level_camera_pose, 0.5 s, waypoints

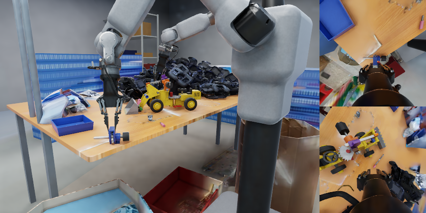R -21 161 1310, -26 97 2, -94 -26 24, 26. L -165 241 672, 3 96 -26, 99 1 16, 20. Camera 295, 0 23 97, 100 0 0
R495540577474597502406474524026 L459560418503596474599501516020

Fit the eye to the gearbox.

R489553584481598494432491573027 L459560418504596474599501516000
